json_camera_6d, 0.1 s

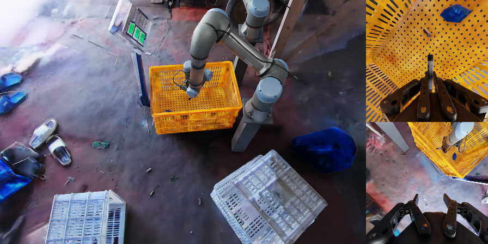R -57 -732 1530, 1 50 87, -66 65 -37, 72. L 77 -215 1790, 13 49 86, -82 -44 37, 15. Camera 1749, 0 -45 -89
{"right": {"position": [-0.057, -0.732, 1.530], "rotation": [0.752, 0.568, -0.334, -0.659, 0.652, -0.374], "gripper": 0.072}, "left": {"position": [0.077, -0.215, 1.790], "rotation": [-0.563, 0.751, -0.345, -0.817, -0.443, 0.370], "gripper": 0.015}}

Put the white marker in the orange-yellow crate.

{"right": {"position": [-0.057, -0.732, 1.530], "rotation": [0.751, 0.569, -0.334, -0.660, 0.652, -0.374], "gripper": 0.071}, "left": {"position": [0.164, -0.205, 1.869], "rotation": [-0.557, 0.757, -0.342, -0.819, -0.431, 0.379], "gripper": 0.000}}
